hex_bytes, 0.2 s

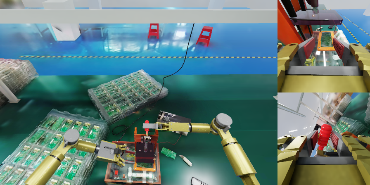R 38 572 373, -100 -1 4, 2 86 51, 34. L -34 791 305, 89 45 -3, -4 0 -100, 48. Base. Camera 941, 0 68 74, 100 0 0

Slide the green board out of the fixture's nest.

8008008007FF8048059F68228369A080780380D6BF800800800
